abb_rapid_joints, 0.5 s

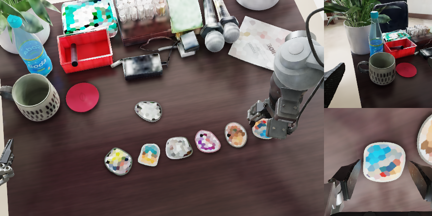R joints 35 33 -91 103 -12 22 -64, 409 -276 13, 1 -1 -100, 35 94 0, 66. L joints 98 -64 -71 -133 -39 32 27, 419 336 233, 92 -25 -28, -26 -97 2, 100. Camera 107 54 908, 41 -8 -91, -19 -98 0
T_ROB_R: MoveAbsJ [35.2,32.5,-90.8,102.6,-11.9,21.9,-64.2], vmax, fine, tool0;
T_ROB_R: g_MoveTo 65.6;
T_ROB_L: MoveAbsJ [98.1,-64.3,-71.0,-132.9,-38.8,32.5,26.9], vmax, fine, tool0;
T_ROB_L: g_MoveTo 100.4;

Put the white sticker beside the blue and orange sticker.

T_ROB_R: MoveAbsJ [36.4,37.9,-88.5,101.6,-6.3,18.6,-67.2], vmax, fine, tool0;
T_ROB_R: g_MoveTo 89.2;
